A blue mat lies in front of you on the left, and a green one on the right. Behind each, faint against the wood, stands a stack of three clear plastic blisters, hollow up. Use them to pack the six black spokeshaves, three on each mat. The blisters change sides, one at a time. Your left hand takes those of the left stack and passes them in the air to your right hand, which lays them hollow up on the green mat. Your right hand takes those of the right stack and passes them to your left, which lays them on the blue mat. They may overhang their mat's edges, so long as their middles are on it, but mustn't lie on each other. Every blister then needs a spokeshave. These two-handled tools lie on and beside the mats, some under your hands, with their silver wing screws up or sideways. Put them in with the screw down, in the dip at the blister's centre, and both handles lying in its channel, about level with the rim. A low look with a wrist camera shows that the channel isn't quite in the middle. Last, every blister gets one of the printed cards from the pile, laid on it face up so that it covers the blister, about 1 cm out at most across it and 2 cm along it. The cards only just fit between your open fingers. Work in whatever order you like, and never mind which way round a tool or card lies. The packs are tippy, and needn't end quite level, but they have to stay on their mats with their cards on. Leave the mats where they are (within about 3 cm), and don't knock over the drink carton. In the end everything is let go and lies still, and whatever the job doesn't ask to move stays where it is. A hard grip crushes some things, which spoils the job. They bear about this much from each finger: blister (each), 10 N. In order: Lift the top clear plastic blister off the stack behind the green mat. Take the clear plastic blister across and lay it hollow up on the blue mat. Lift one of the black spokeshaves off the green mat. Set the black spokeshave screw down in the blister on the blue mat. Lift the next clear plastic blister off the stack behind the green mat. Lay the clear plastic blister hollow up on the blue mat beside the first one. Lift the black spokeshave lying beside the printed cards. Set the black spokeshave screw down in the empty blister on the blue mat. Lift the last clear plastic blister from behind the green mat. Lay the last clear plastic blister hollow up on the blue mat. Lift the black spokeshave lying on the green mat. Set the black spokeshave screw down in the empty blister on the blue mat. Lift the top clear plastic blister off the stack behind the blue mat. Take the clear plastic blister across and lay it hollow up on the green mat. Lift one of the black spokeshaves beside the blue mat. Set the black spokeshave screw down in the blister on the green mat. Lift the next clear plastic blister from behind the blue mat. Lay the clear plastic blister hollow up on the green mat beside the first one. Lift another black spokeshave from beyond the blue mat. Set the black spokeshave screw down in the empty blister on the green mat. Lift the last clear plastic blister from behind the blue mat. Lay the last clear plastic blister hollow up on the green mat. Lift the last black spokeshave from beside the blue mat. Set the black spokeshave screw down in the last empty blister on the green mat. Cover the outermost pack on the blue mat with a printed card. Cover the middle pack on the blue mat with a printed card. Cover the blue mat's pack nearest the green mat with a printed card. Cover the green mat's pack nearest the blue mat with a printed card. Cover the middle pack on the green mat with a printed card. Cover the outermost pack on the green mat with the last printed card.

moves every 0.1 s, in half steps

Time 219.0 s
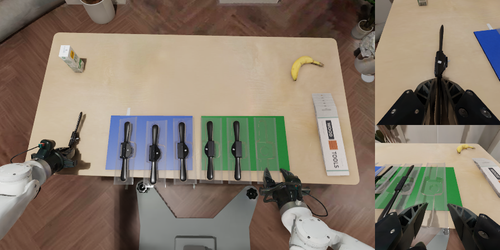C573 R571701275497567574600502503043e623611190 L391711294509584553599500484012e386604200

R483446513498482494500 L498468504
R474450526497474492500 L507444512504502502490
R466454534497470490500 L517428513508504503490
R464458536497470490500 L531426516514508507490
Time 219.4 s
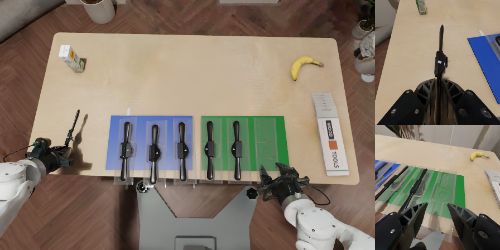C573 R564693278487571569597496523043e624608189 L392702294507583555598503482012e385603194

R464460538497470492500 L543430517517512511490
R478470529500480494500 L539448514512510507490
R480472529500482494500 L541450515516510507490
R474474526497476492500 L545446515519514513490
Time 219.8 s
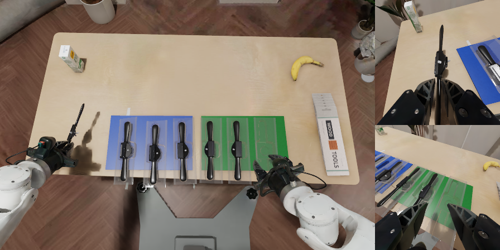C573 R558689282479574563591493540043e623607193 L400692296505578562596513475012e384603188

R476468532499478492500 L551448513517514511490
R474470530497478492500 L551448515519514513490
R470468532497474492500 L553446515521514515490
R476470530500478494500 L549454513517512511490
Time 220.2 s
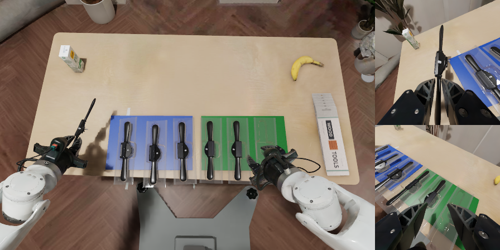C573 R552684287472577557582489556043e621606199 L410682298505571571591526468012e384603185

R474468532497476492500 L551464513517514511490
R464464534495470490500e483498545 L555466515521516515490
R459456543497466490500e477494554 L563480512521518515490
R458462539495466490500 L563490510519518515490
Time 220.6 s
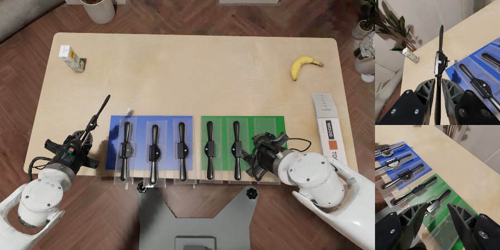C573 R544678292465582546566487574043e617605208 L421677301506560580584541463012e384603187

R460460539495468488500 L561496508519516515490
R459458541495468488500 L561498508519516515490
R458460539495466488500 L561500508517516515490
R460460539495466488500 L561498508519518515490
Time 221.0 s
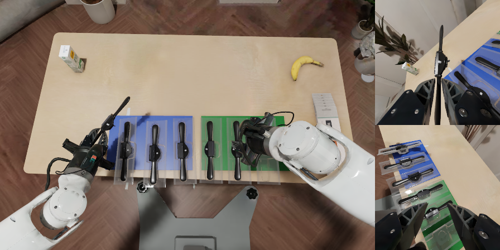C573 R536671298462587531545487589043e609599220 L432676303508550586573556461012e385603194

R459458541495466488500 L561496510519518515490
R459458541497466488500 L559500508517516515490
R458458539497466488500 L559498510519516515490e510520537
R458460539495466488500 L557498508519516515490e512524535
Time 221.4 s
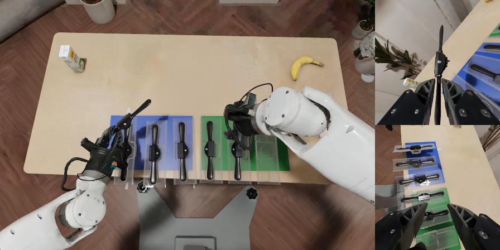C573 R527664304463591517519489598043e597591232 L444675305514538591561569462012e387605203

R458460539495466488500 L557502508517516515490
R458462539495466488500 L559500508517516515490
R474474526498482494500 L557496510519516515490
R491488513 L557498510519516515490
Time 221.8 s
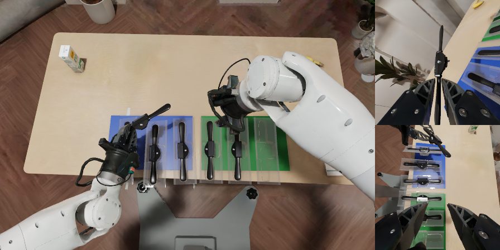C573 R521659310466594508501492600043e584586239 L456675306521528594548580465012e390609211

R502498504 L555498511519516515490
R502498502 L557498510519516515490
L555498511519514517490
L557496510519516517490e524528529
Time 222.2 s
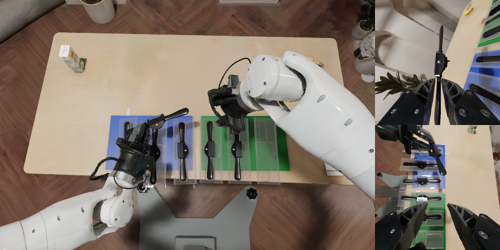C573 R521659310466594508501492600043e583586239 L467675308529518594534590472012e395613219

L557496510519516515490e522528525
L555496511519514513490
L557492510519516515490
L555490511519516515490
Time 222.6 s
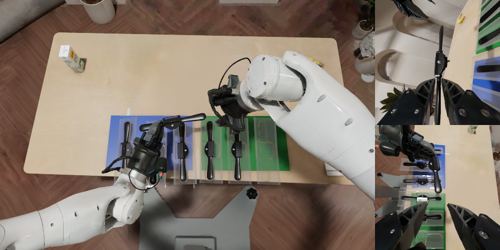C573 R521659310466594508501492600043e583586239 L478675309538510592521596481012e400617225

L553484513519514515490
L553478511521514515490
L551474511519514513490
L545478511515512511490
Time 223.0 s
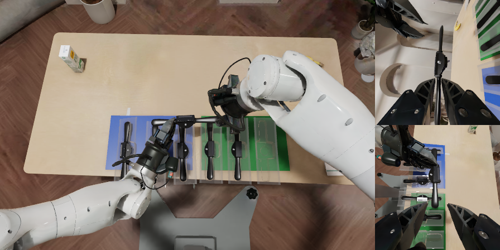C573 R521659310466594508501492600043e583586239 L489671311546503589510599492012e405617230

L531480508510508507490
L524484506510508505490
L522484507510506505490
L522484507508506505490
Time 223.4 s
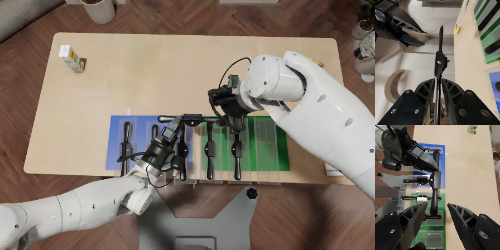C573 R521659310466594508501492600042e583586239 L494669312551500586504600498012e407617233

L514488503506504504490
L510490505504502502490e500506498
L514490503504504504490e502506500
L508490503
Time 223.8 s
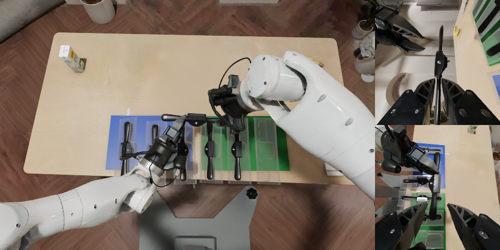C573 R521659310466594508501492600042e584586239 L496668312553499585502600500012e408617233

L506490506504502502490
L510490505506502502490
L512490503506502502490
L512490503504504502490
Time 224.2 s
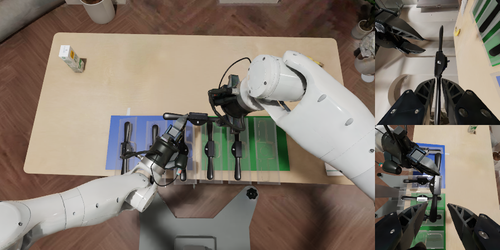C573 R521659310466594508501492600042e584586239 L498668313554498584500600502012e409617234

L506492504
L504490504
L502494502
L502494500
L502494500
L502494502
L502494502
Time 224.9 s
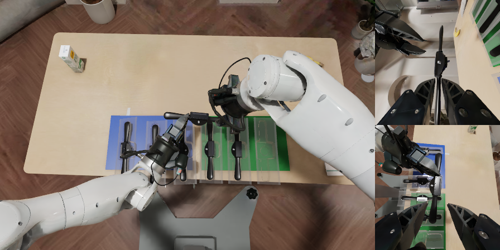C573 R521659310466594508501492600042e584586239 L498667313555498584500600503012e409617234

L502496502
hold
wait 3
R502506500
R502510498500504502500
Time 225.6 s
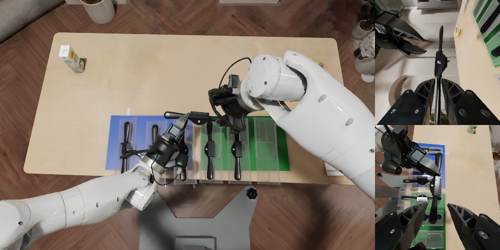C573 R521659310465593509502491600042e584586239 L498667313555497584500600503012e409617234

R500524494500506506500
R497534490501508508500
R499526490498504504500
R497522490498502502500
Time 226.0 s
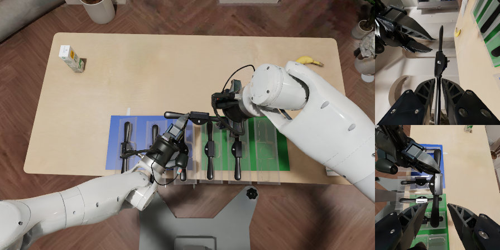C573 R522663309463592511507491599042e587589238 L498667313555497584500600503012e409617234

R494522494500502504500
R494524492498502504500
R494522494
R492518497
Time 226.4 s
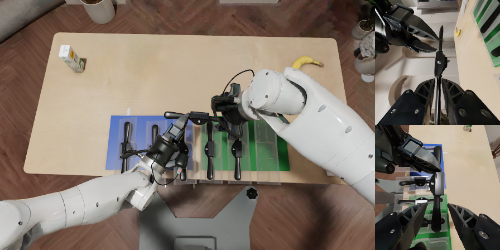C573 R521667309461592511509492599042e588591238 L498667313555497584500600503012e409617234

R492512499
R492510499
R492510501
R490512499
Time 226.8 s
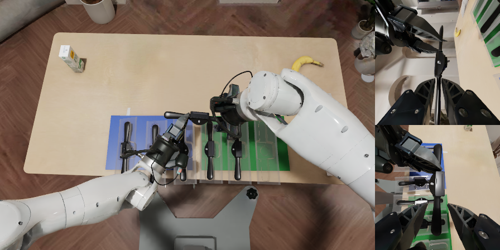C573 R520668309461592511509492599042e587592238 L498667313555497584500600503012e409617234

R490512499
R492508499
R494506498
R496504498
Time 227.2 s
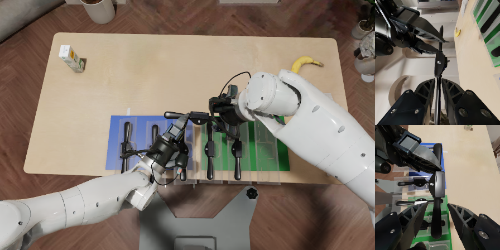C573 R520669309461592511508492599042e587592239 L498667313555497584500600503012e409617234

R496504498
R496502498
R496502498
R496502498
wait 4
R500500500500502500460
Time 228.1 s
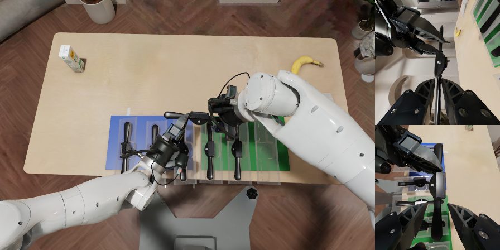C573 R519670309461591511508492599035e587593239 L498667313555497584500600503012e409617234

R500500500500502500460
R500500498500500500472
R500500498500500500477
R500500498500500500477
R500500498500500500477
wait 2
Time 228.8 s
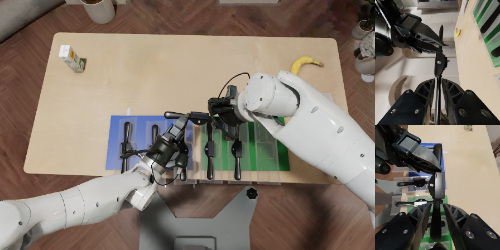C573 R519670309461591511509491599024e587593239 L498667313555497583500600503012e409617234

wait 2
L498500500500498500531
L498500500500498500531
L500500498500500500523
R502500504 L500504498500500500505
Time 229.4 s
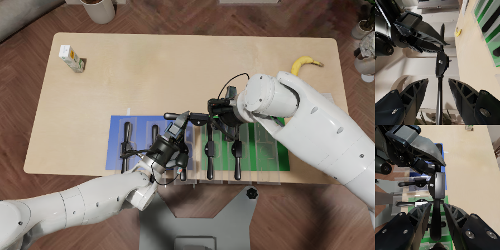C573 R519670308461591511508492599024e587593239 L498666313555497584500600504042e409617234

R502500504
hold
hold
L498500496
L496500494
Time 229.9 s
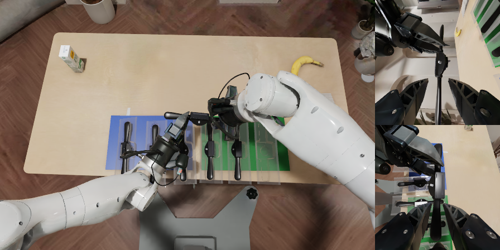C573 R519670309461591511509492599024e587593239 L498666313555497584500600504042e409617234

R500496500 L489500485
R500494500 L482500475
R506486496500504500490 L470504472496496496500
R510476493500508500490 L460504470492494493500
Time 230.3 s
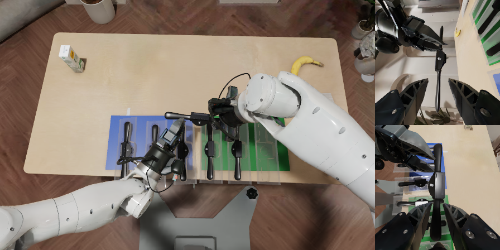C573 R520669308462592511511492599024e588592238 L494667308553497585502600502042e405617231

R519478489500516500490 L451506479487488489500
R527486484500524500490 L447508487483484485500
R539504477498532502490 L445506493481482481500
R543518475498536502490 L444504496481480479500
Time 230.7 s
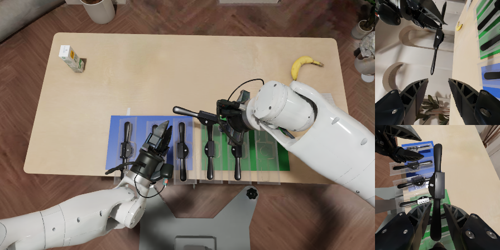C573 R526668305465592519530492595024e595593233 L483668306543503590514599490042e400616224

R544530471496536502490 L444504498481480481500
R542530469494536502490 L444504498481480481500
R542530471494538502490 L444504498481480481500e473500458
R542530471496538502490 L444504496481480479500e473498458
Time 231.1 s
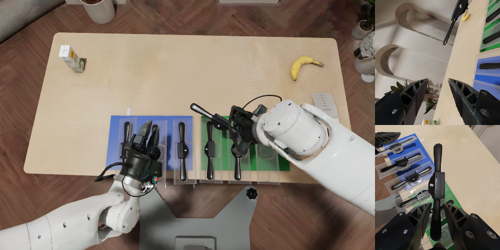C573 R535674301470592526556495583024e604599227 L471670305530512595529593479042e395615217

R542532467496536502490e534518466 L442506496479480479500
R544532467496536502490e530508466 L442504496479480481500
R546528473498536500490 L442502498481480481500
R544528473496538500490 L444502500483482481500
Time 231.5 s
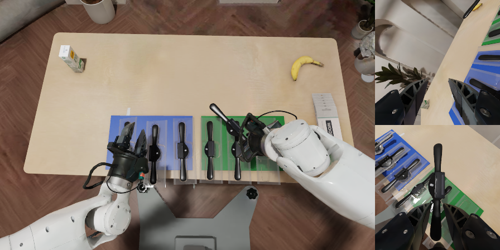C573 R544680295478592532577497564024e610603220 L459672304519524595546584470042e391613210

R542530469496538500490 L444502500483480481500
R540530471496536502490e518494475 L442500500481480481500
R540530471496536502490e517488477 L446500497481482479500
R548524475498536498490 L442498500483480481500
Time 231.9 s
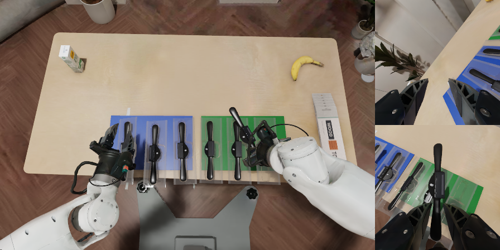C573 R553686290486593534591499540024e613604215 L447674303509536593562571466042e387609204

R545522475498536500490 L442500500483480481500
R542528471496536500490 L444500500483480481500
R536526474496534500490 L442500500481480481500
R531522478498532500490 L442498500481480481500
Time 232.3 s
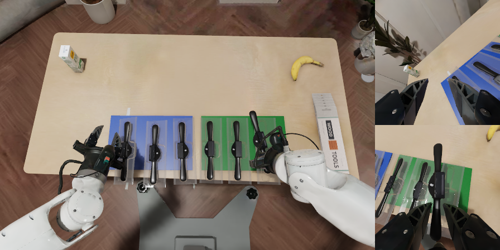C573 R561691285495593535599499515024e616605211 L436676302502549587576555466042e386606198

R521516483498524500490 L440496502483480483500
R515514485498518502490 L440500502483480483500
R509508491498512502490 L438500502483478481500
R510506493498508500490 L438498502483478481500
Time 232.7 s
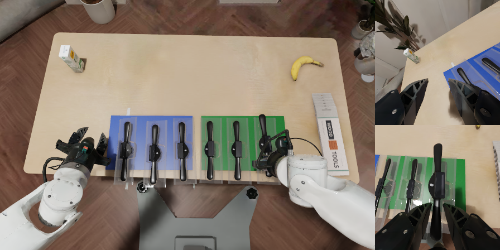C573 R564693283499594534600500503024e617606210 L424677302498562579588539472042e384603193

R508506495500506500490 L438498502481480483500
R508506494500508500490 L438500502481480483500
R506504494 L438498502483478481500
L438500502483478481500
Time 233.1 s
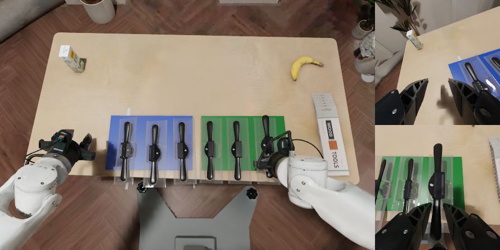C573 R566694282501594534600500498024e617606210 L412679301497574568595522480042e384602190

L438500502483480483500
L442500502483482485500
L460496503489488491500
L468496504494490492500
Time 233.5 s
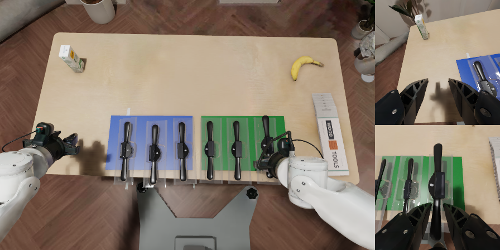C573 R566694282500594534600500498024e617606209 L403679300497581559599511489042e384602190

L472500502491490489500
L470500502491488491500
L484498503496494496500
L488498503496496496500
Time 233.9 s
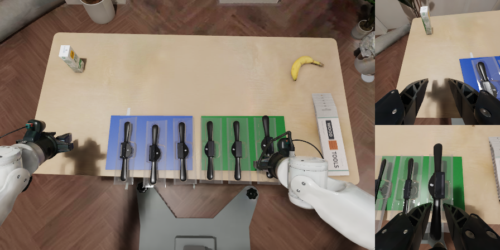C573 R566694282500594534600500498024e617606209 L399680300499584554600505494042e384602191

L486498501496496494500
L484498503496494496500
L486500501496494496500
L488498503498496496500
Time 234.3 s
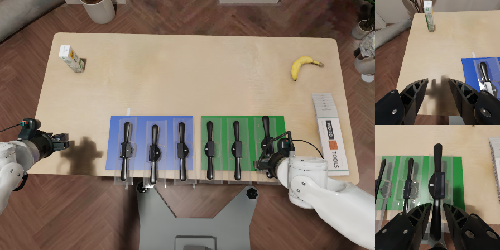C573 R566694282500594534600500498024e617606209 L396680300499586551600502498042e384602192

L486498501498496496500
L490498501498496496500
L494498502
L498498504
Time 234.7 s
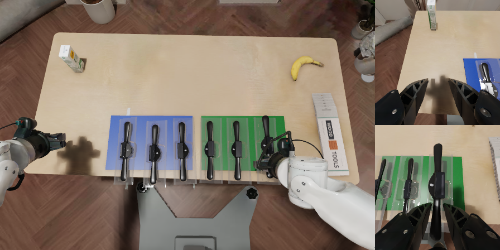C573 R566694282500594534600500498024e617606209 L394680300500587550600500500042e384602193

hold
hold
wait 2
R502504500
R502508500500500498490
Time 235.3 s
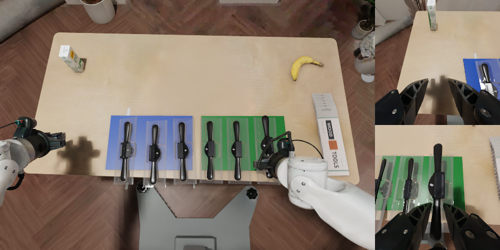C573 R566695282500594534600500499024e617607210 L394680300500586550600500500042e384602193

R506518498500502496490
R506526500500502494490
R504528498500502494490
R502524498
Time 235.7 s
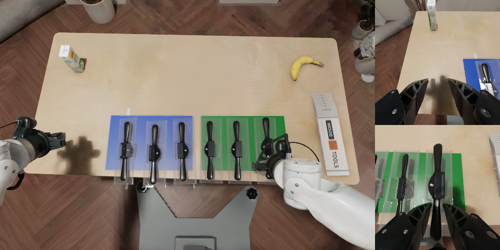C573 R567699282504594535600497497024e616608211 L394680300500586550600500500042e384602193

R502518498
R502514500
R500512502
R500512502
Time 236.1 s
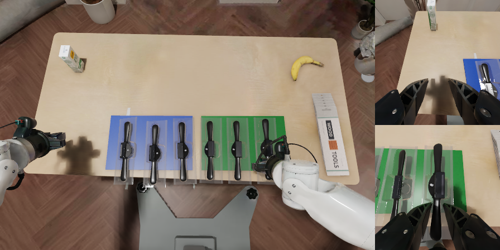C573 R567702282504594534600497497024e616609211 L394680300500586550600500500042e384602193

R498512502
R498510502
R498510500
R500506500
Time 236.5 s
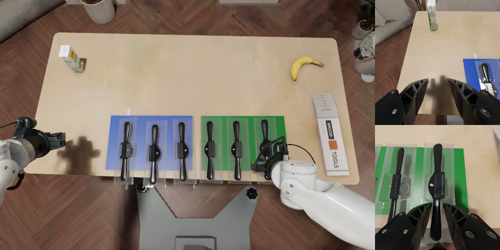C573 R567704281504594534600497497024e615610212 L394680300500586550600500500042e384602193

hold
hold
hold
R500500502500500498514
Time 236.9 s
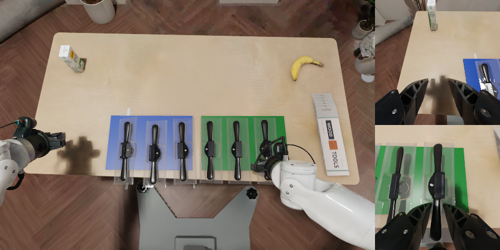C573 R567704281504594534600496497024e615610212 L394680300500586550600500500042e384602193

R500500502500500498508
R500500502500500500506
hold
hold
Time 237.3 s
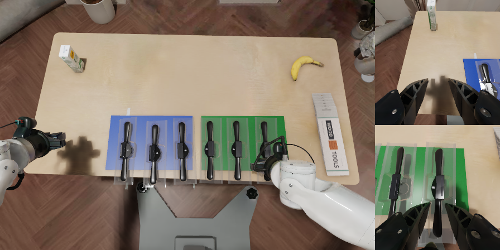C573 R567704282505594534600496497032e615610212 L394680300500586550600500500042e384602193

hold
R500498500
R500496500
R500486500
